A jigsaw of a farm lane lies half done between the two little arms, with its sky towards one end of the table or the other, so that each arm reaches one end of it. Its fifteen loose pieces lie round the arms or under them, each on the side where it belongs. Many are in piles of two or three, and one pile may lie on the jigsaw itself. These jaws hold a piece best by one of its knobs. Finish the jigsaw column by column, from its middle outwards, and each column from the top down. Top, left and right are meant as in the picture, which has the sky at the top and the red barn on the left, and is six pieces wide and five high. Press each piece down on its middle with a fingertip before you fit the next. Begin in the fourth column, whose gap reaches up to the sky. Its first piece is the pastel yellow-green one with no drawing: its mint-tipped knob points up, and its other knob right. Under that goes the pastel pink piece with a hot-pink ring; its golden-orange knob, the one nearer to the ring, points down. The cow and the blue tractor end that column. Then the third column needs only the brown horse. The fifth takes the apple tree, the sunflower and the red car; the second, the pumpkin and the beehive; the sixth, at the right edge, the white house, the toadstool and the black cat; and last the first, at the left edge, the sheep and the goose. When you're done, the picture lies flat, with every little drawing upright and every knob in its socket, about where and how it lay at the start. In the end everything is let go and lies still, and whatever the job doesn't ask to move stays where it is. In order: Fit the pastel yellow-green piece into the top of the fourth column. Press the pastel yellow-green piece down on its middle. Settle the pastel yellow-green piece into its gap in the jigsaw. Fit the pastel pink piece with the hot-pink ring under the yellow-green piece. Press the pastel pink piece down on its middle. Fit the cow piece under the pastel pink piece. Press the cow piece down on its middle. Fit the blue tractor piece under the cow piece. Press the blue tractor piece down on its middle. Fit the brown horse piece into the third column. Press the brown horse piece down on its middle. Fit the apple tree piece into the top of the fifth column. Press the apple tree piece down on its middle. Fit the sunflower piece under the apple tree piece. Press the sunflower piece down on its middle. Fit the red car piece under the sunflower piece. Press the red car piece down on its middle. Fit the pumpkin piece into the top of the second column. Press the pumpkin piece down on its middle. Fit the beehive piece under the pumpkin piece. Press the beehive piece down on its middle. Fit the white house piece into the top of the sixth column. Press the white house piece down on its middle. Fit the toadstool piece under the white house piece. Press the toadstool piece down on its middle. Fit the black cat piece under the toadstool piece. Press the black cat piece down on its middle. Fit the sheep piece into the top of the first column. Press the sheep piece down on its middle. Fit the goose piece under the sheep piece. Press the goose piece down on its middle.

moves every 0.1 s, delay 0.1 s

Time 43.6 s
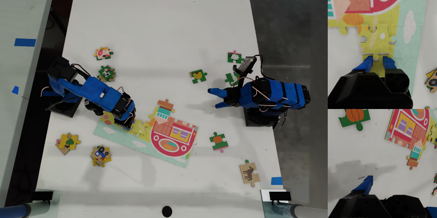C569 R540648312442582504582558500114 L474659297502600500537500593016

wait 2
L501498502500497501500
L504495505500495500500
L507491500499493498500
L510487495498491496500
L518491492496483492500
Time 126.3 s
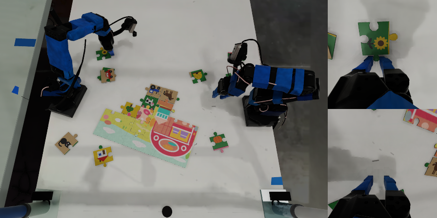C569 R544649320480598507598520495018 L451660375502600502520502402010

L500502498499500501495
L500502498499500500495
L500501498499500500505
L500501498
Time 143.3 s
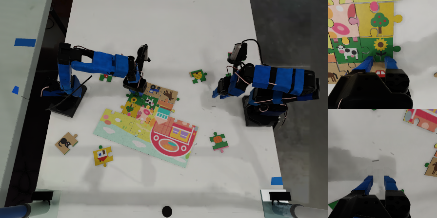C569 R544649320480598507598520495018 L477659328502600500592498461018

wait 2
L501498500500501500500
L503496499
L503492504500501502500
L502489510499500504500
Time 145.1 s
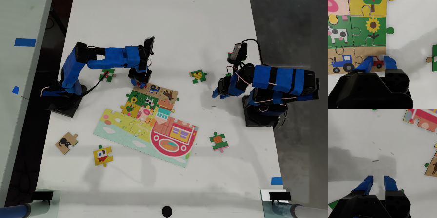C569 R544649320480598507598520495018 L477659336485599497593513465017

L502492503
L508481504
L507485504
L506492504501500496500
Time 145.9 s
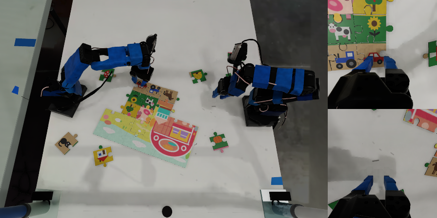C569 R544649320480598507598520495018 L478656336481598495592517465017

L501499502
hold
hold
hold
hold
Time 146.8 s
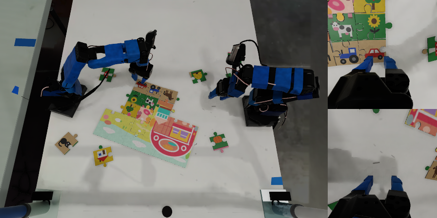C569 R543650318482598505598518499032 L478651337485599496588511454017

R491504482498494497500 L487493493496541494500
R491505478498493497500 L485498493497548491500
R491505473498492496500 L481501492498551493500
R492505470498492495500 L481501493499551493500
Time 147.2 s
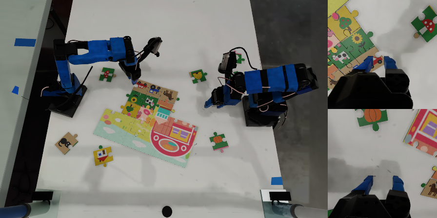C569 R540652309489599500599511508032 L471649336495600498541501409017

R496503469499492496500 L482501493501551493500
R499501470500492496500 L483501492502550492500
R500500473500494496500 L482501494504549493500
R501501476501495496500 L481502496505548493500
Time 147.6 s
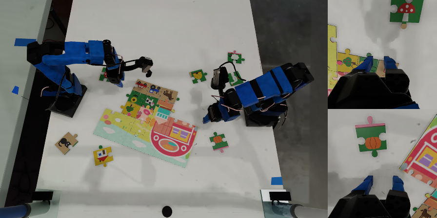C569 R538653297494600499598506519032 L464649334507600501467503406017

R503505481501496496500 L483502496506542494500
R502509485501496498500 L485502496506536495500
R504510492500497499500 L488501497506528496500
R505510496500497501500 L489502496505523497500
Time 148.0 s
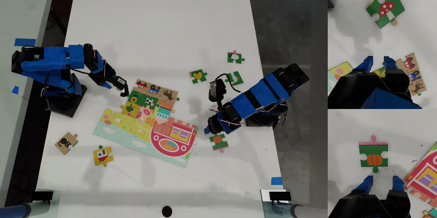C569 R540656292498600500597501525032 L459649333516599503423515439017

R505508499 L492501498503515499500
R503506500 L494501499502509500500
R501503499 L496501499501504500500
L498501499
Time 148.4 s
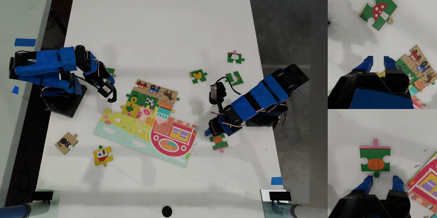C569 R541658291498600500596502527032 L457649332520598504414520453017

hold
hold
L498501500
L499501500
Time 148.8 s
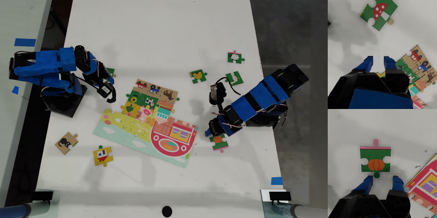C569 R541658291498600500596502527032 L457649332520598504414519453017

R500504500500500500495
R501507501500501499495
R502507501500501499489
R502506501500501500489
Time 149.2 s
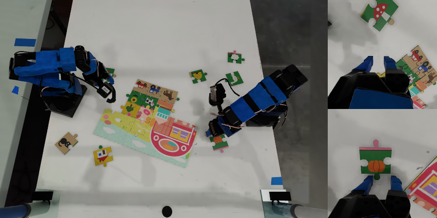C569 R541660291499600500597501526026 L457649332519598504414519453017

R500503500500500500489
R501501500500500500489
R502501501501500499490
R502501501501500499492
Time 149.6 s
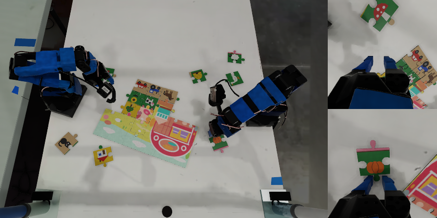C569 R541660291497600499597504526011 L457649332519598504414519453017

R502501501501500499494
R502500501501500499495
R502500501500500499495
R499493501500501500509
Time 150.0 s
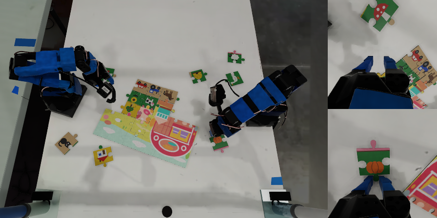C569 R541660291497600499597504526010 L457649332519598504414519453017

R496485500
R483480505500508500500
R471478510499515501500
R459485522500522501500
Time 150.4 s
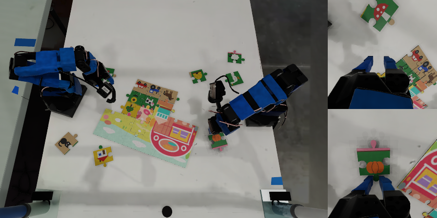C569 R536654293498600500599502516010 L457649332519598504414519453017

R451494531500527500500
R454497536500526501500
R459497537500523502500
R471498532500517501500
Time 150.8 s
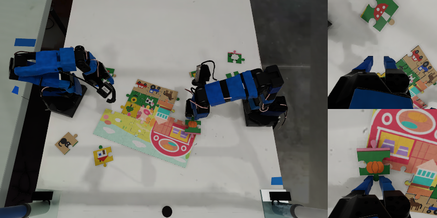C569 R518653308499600501598501480010 L457649332519598504414519453017

R479498525500512501500
R487500518500508501500
R492502514500506501500
R498505510500504500500
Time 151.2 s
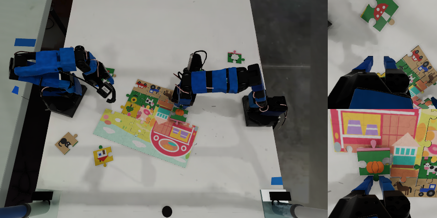C569 R512655315499600501595501468010 L457649332519598504414519453017

R501506509500504500500
R502507507500503501500
R502508506500502501500
R500504504
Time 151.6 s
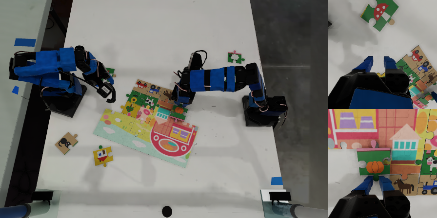C569 R514658318500600501593500464010 L457649332519598504414519453017

R499500502
R498499502
R498498502
R498498502
R498499502
R498499501
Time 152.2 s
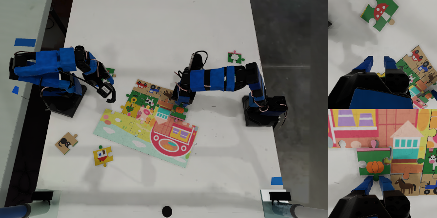C569 R514658318500600501593500464010 L457649332519598504414519453017

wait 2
R500501501
R500503502500499500500
R501505501
R501506500
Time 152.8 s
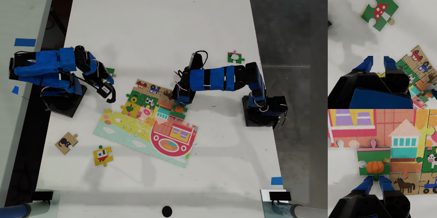C569 R513659319499600501593502463010 L457649332519598504414519453017

R502504500
hold
hold
hold
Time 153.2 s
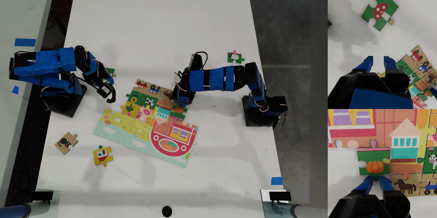C569 R513660319499600501593501463010 L457649332519598504414519453017

hold
R500501500500499500514
R500500500500500500507
hold
hold
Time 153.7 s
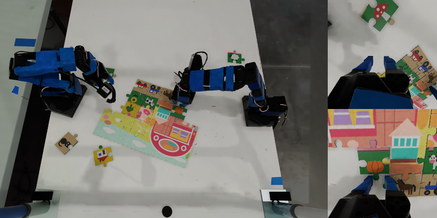C569 R513660319499600501593501463018 L457649332519598504414519453017

hold
hold
R501497497500499500500
R502494495
R498491492500497501500
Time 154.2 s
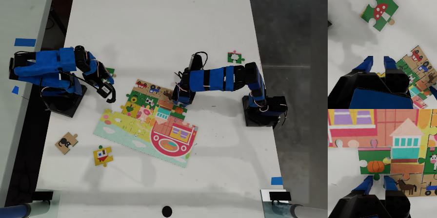C569 R514660319499600501593501463018 L457649332519598504414519453017

R492488491500496503500
R488494486500494505500
R485499481500492508500
R490505484500494506500
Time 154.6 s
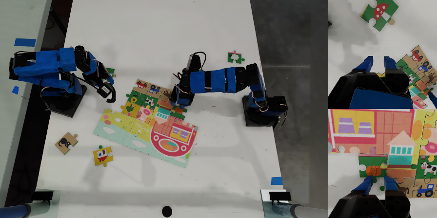C569 R510657314493600501595507471018 L457649332519598504414519453017

R495508490500498504500
R502509496
R506510497
R506508499
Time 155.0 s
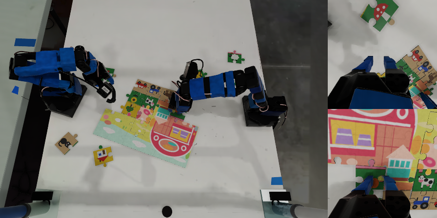C569 R509659312488599501596512474018 L457649332519598504414519453017

R505506498
R504505498
R504505499
R498493498
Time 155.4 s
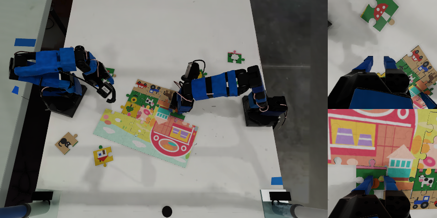C569 R509659312485599501596514474018 L457649332519598504414519453017

R492482499
R493485499
R496494498
R501500498
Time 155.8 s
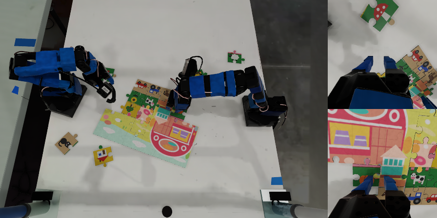C569 R507655312486599501596513474018 L457649332519598504414519453017

hold
R502500499
R502501499
hold
hold
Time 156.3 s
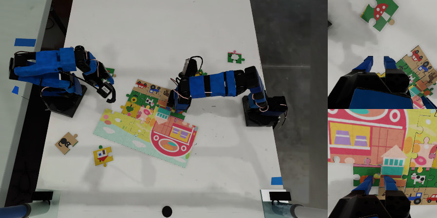C569 R507655311487599501596513474018 L457649332519598504414519453017

hold
hold
R499493505500502501515
R499486510500505500515
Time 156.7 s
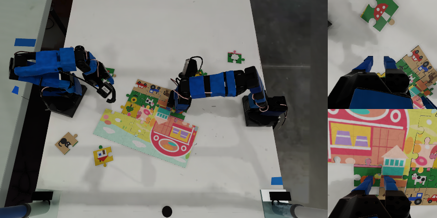C569 R508655311489599501596511474021 L457649332519598504414519453017

R504489525500513499511
R509497539500520499500
R521500549499527498500
R527499553499531498500
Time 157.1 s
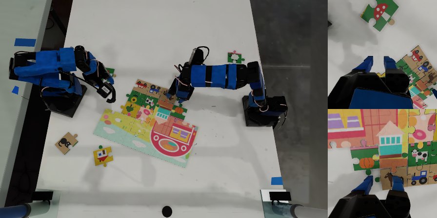C569 R511653322493600502589507454032 L457649332519598504414519453017

R534498554499534498500
R539499549499534498500
R539500540499531498500
R538500532499529499500
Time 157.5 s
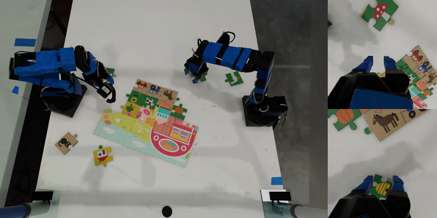C569 R527653343499600501558501419032 L457649332519598504414519453017

R530506523500522500500
R523513516500516500500
R513514509500509500500
R506513506501505501500
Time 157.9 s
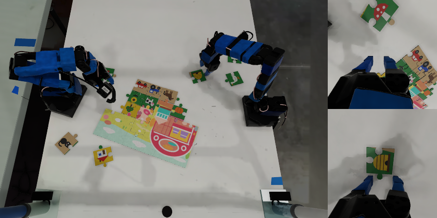C569 R539656351501600500532500405032 L457649332519598504414519453017

R502508504
R501503503
R500500502
R500499503
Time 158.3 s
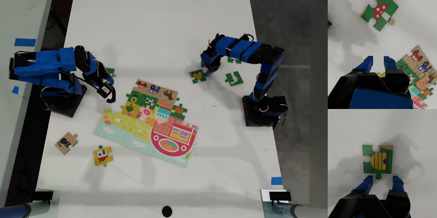C569 R540658351501600500531500405032 L457649332519598504414519453017

R500500502
R500500502
hold
hold
hold
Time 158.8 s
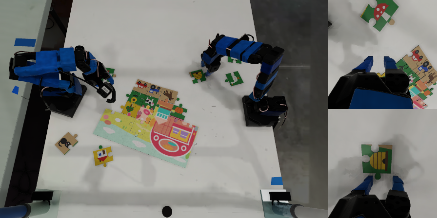C569 R540658352500600501530501405032 L457649332519598504414519453017

hold
R501502501500501500495
R502505499499502499495
R501507499500501500489
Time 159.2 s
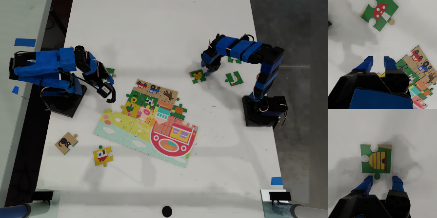C569 R540659352500600501529501404029 L457649332519598504414519453017

R501508499500500500489
R501504499500500500489
R500500500500500500489
R500500499500500500491
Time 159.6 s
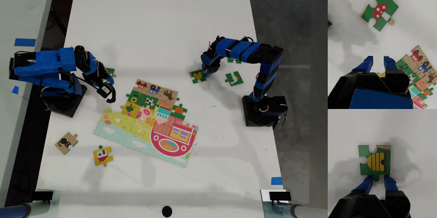C569 R540660352499600502528502404015 L457649332519598504414519453017

R500500499500500500492
R501500499500500500494
R501500499499500499495
R501501499499500499495
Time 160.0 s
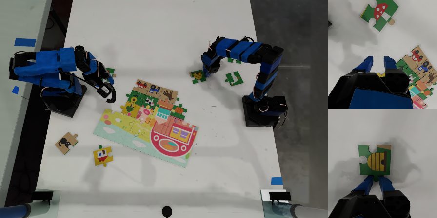C569 R540660352499600502528502404010 L457649332519598504414519453017

R500500500500500500495
R500500500500500500505
R498492499500499500509
R496484499
R490479491499505500500
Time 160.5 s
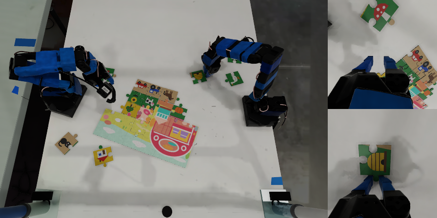C569 R540659352500600501528501404010 L457649332519598504414519453017

R484477484500511501500
R480487473500517501500
R480496466499522501500
R483499462499523500500
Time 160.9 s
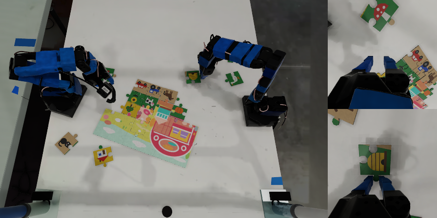C569 R532653342499600501502501400010 L457649332519598504414519453017

R486500462499523500500
R491500466499520500500
R494500471499518500500
R496507477499513500500
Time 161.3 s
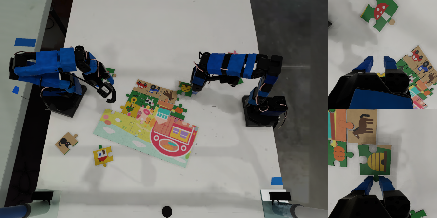C569 R528653330500600500473500404010 L457649332519598504414519453017

R498514481500506500500
R499514488
R499512493500499499500
R498506498
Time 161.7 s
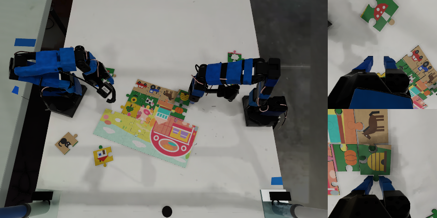C569 R527657323500600500465500406010 L457649332519598504414519453017

R499502499
hold
hold
R500501498
R500502497
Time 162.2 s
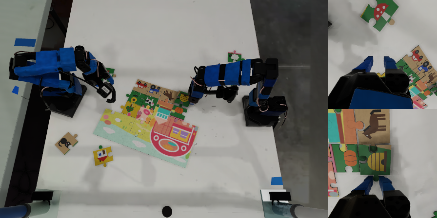C569 R527658323500600500465500406010 L457649332519598504414519453017

R501505498
R500506499
R501504499
R501502499
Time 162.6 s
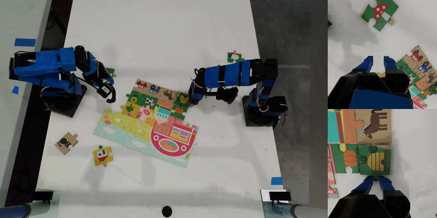C569 R528660323500600500465500406010 L457649332519598504414519453017

hold
hold
hold
hold
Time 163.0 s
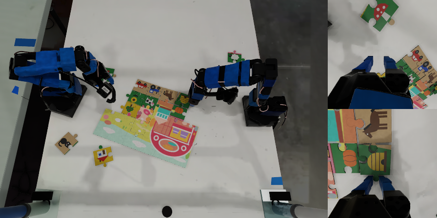C569 R528660322500600500465500406010 L457649332519598504414519453017

hold
R500501500500501500514
R500500500500501500507
hold
